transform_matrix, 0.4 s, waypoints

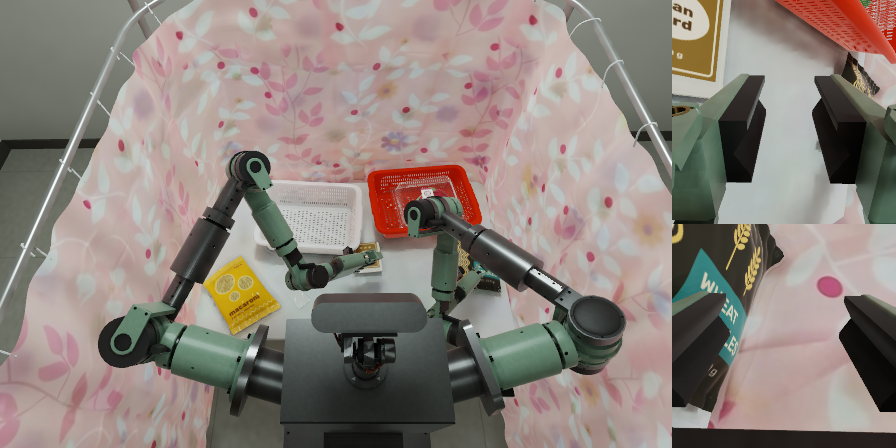R 349 -397 111, 66 -65 -37, 15 -37 92, 54. L 369 -58 127, 45 -65 -60, 14 -62 77, 24. Camera -183 29 1303, 50 2 -87, 0 -100 -3
right matrix: 0.736 0.151 0.659 0.349 0.661 -0.369 -0.653 -0.397 0.144 0.917 -0.372 0.111; gripper: 0.054
left matrix: 0.880 0.141 0.454 0.369 0.437 -0.617 -0.655 -0.058 0.188 0.774 -0.604 0.127; gripper: 0.024

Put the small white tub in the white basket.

right matrix: 0.404 0.451 0.796 0.297 0.915 -0.210 -0.345 -0.377 0.012 0.867 -0.497 0.059; gripper: 0.057
left matrix: 0.610 0.424 0.670 0.325 0.791 -0.374 -0.483 -0.030 0.046 0.825 -0.563 0.073
